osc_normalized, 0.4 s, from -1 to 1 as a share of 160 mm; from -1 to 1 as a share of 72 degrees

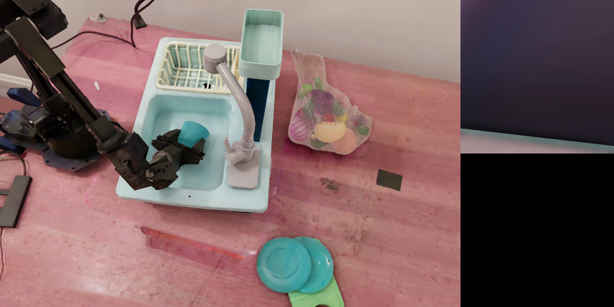R 252 15 82, 15 81 -56, -98 19 1, 48. Camera 419 -315 663, -12 48 -87, 97 24 0

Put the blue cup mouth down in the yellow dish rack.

[0.003, -0.007, 0.116, 0.000, 0.000, 0.010, -0.55]
